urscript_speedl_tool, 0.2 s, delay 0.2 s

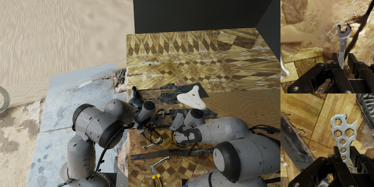R 289 1157 403, 0 100 -1, 49 1 87, 26. L 37 1196 481, 1 100 0, -41 0 91, 26. Camera 1214, -2 83 55, 100 2 0

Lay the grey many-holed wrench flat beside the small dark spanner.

speedl(in_tool([0.000, 0.000, 0.000, 0.00, 0.00, 0.00]), a=5) # right
rq_move(254) # right
speedl(in_tool([0.001, 0.003, 0.001, 0.00, 0.00, 0.00]), a=5) # left
rq_move(177) # left
